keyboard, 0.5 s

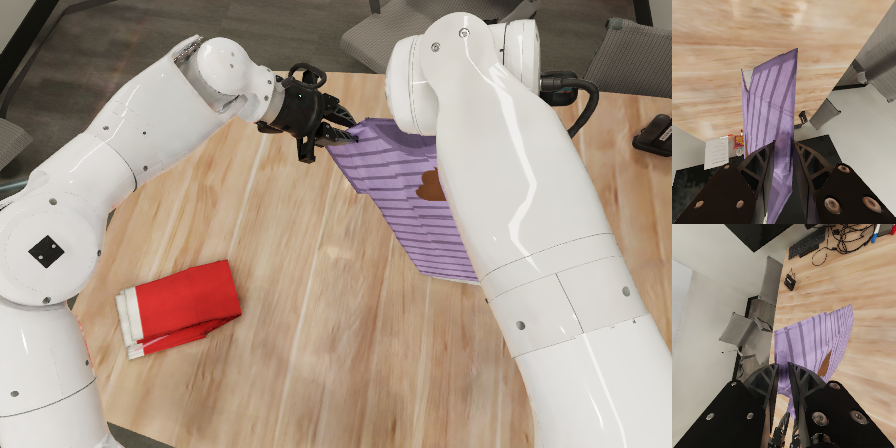R 181 459 409, 37 73 58, 3 62 -79, 12. L 29 655 515, 77 63 15, 2 -25 97, 16. Camera 1054, 0 89 46, 100 0 0

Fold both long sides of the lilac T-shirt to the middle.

R> d2 f12 w26 i1 j5 x12 L> a10 r13 w21 i4 q2 j3 x16
